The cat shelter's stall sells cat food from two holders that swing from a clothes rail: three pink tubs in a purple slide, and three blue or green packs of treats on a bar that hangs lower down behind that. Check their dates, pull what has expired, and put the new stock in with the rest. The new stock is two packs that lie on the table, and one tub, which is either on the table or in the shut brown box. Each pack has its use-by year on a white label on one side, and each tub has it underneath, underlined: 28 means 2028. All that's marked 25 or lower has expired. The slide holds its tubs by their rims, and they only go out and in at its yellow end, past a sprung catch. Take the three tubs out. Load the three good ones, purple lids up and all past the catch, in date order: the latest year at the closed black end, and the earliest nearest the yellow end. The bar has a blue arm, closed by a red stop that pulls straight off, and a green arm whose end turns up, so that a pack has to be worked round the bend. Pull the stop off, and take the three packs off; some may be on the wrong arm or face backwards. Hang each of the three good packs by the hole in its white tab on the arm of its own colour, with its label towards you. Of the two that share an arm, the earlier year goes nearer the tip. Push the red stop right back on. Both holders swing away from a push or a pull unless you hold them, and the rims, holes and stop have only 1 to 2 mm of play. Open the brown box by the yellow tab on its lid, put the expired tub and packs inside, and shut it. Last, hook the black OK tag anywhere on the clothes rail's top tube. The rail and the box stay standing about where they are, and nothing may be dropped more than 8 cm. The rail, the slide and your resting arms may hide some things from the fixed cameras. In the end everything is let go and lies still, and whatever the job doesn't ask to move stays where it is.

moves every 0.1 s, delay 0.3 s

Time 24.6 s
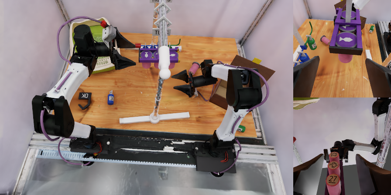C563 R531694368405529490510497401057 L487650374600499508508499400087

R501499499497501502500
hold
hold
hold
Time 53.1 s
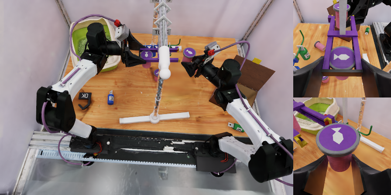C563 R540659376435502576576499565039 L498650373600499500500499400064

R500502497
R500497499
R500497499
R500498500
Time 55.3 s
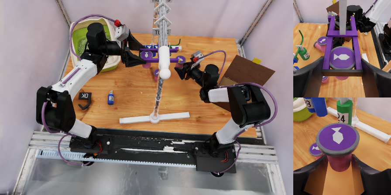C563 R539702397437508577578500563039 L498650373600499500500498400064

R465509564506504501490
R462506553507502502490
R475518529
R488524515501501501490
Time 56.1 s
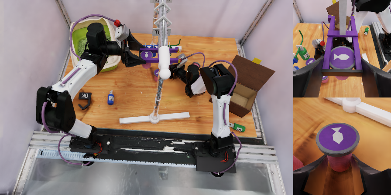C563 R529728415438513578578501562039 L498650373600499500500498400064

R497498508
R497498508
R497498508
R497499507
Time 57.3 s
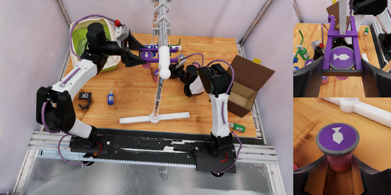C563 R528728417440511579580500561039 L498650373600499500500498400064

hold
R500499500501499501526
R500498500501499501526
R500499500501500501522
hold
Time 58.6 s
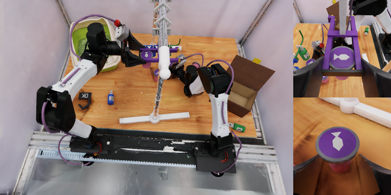C563 R528727417440510579580500561064 L498650373600499500500498400064

R524427440514502502495
R509430441516503503493
R498440446515505502500
R474443460515505504500
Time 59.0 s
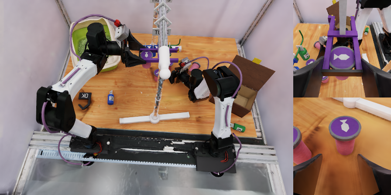C563 R534717403440509580580500560060 L498650373600499500500498400064

R459444468514505505500
R454439473514506507500
R456437472513508509500
R460431468512507512500
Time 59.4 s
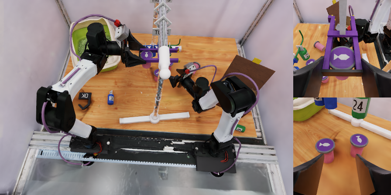C563 R526699388439494579579495561057 L498650373600499500500498400064

R462428464511506514500
R471440465508504512500
R477453468506501509500
R490475483503502504500
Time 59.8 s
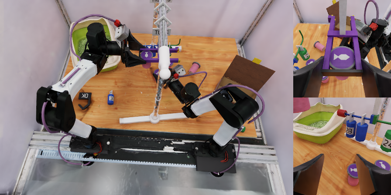C563 R507679376440475576579497562057 L498650373600499500500498400064

R499488495501504500500
R504495501500504498500
R504495502501504498500
R503495500501502498500
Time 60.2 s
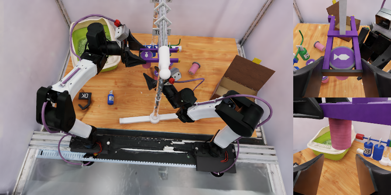C563 R500668368441466573578502563057 L498650373600499500500498400064

R502495500501502498500
R502496499
R500498499
hold
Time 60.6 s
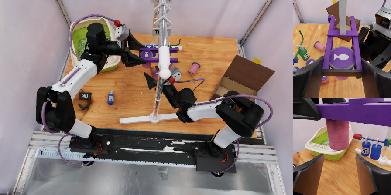C563 R501668368443466575579502561057 L498650373600499500500498400064

R499503500
R499502500
hold
hold
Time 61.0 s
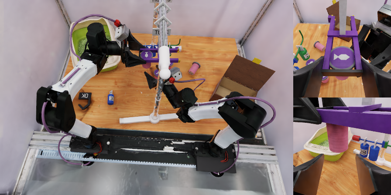C563 R501667368443466575580500560057 L498650373600499500500498400064

hold
R496499503500499500500
R491499506499498499500
R485495512
R482495517498497499500
R484499517498498499500
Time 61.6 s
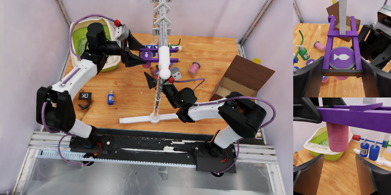C563 R501666369443466575580500560057 L498650373600499500500498400064

R487504514498498498500
R493510510498498498500
R496511507498498498500
R498510505
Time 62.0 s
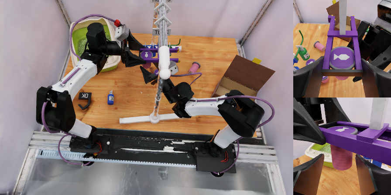C563 R496660372443464574579500561057 L498650373600499500500498400064

R498508504
R498508504
R499508504
R499507504
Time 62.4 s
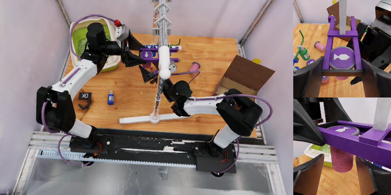C563 R495661373443465574579500561057 L498650373600499500500499400064

R499505502
R499502500
hold
hold
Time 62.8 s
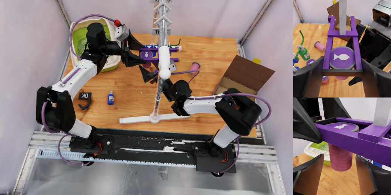C563 R495663374442466574578500562057 L498650373600499500500499400064

hold
R500500500500501500468
R500500500500501500468
R500500501500501500477
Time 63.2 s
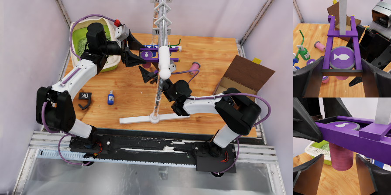C563 R495663374441466573578500563056 L498650373600499500500499400064

R501500501500501500486
R501500500500501500486
R500500500500501500486
R503500500500500500490
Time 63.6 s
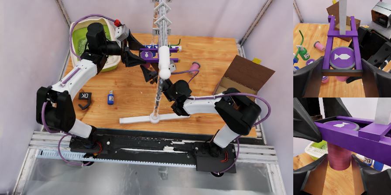C563 R495663374441466573578500563040 L498650373600499500500498400064

R506499499500499500490
R515500499500498500490
R525500499
R535501498
R541501496499498500490
R542501496
R541502496
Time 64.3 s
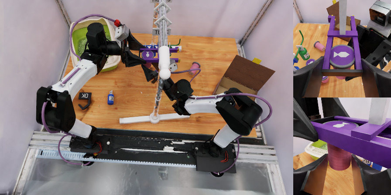C563 R499663375440466572577499564040 L498650373600499500500498400064

R540502496
R540502496
R536502497500500501490
R532501498500502501490
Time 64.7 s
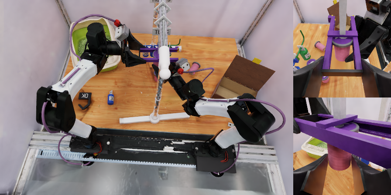C563 R511663375440467572577500564040 L498650373600499501501499400064

R521501497 L500501498
R513502496 L500501498
R510502496 L500501498
R509502496 L500501498
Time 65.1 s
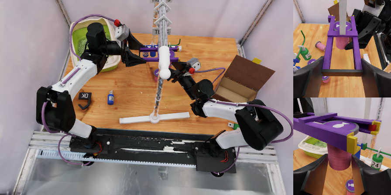C563 R519663376440467573577500564040 L498650373600499501501499400064

R509502496 L500501498
R509502496 L500501498
R508501497
R505501498
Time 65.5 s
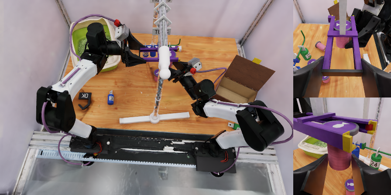C563 R520663375440467573577500564040 L498650373600499501501499400064

R503500500
R502500500
hold
hold
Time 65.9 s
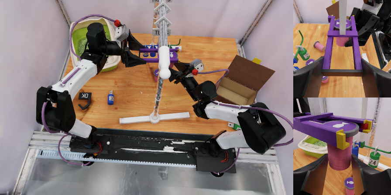C563 R521663374440466573577500563040 L498650373600499499499499400064

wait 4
R501500501500501500514
R501501501500501500511
R500501501500501500509
R497500498
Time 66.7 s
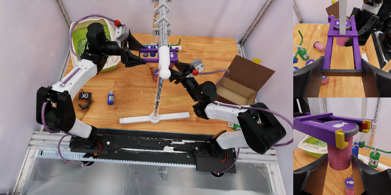C563 R522663374441466573577500563040 L498650372600499499499499400064

R495499497
R495499497
R493512498494496494500
R492525499487496489500
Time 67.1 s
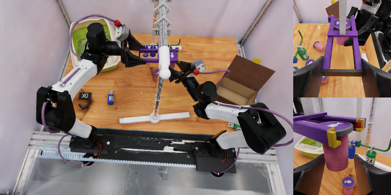C563 R523663375443466575580501561050 L498650372600499499499498400064

R494530498480495483500
R495530496475494479500
R496515496476493479500
R497504497478493480500
R497495500484495485500
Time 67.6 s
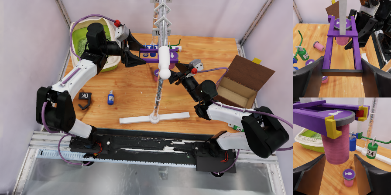C563 R523669374439482577578502562050 L498650372600499499499498400064

R497490501490496489500
R497495500494497492500
R498497499497497494500
R499497499499497496500
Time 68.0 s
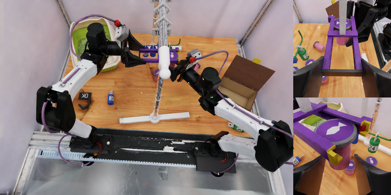C563 R523664374436497577577502564050 L498650372600499499499498400064

R499495499500497497500
R499491500502498498500
R498489500502498499500
R498489500502498499500
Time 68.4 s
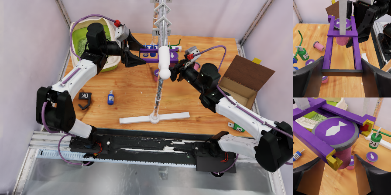C563 R523665374435505576576503565050 L498650372600499499499498400064

R499492500
R500497500
hold
hold
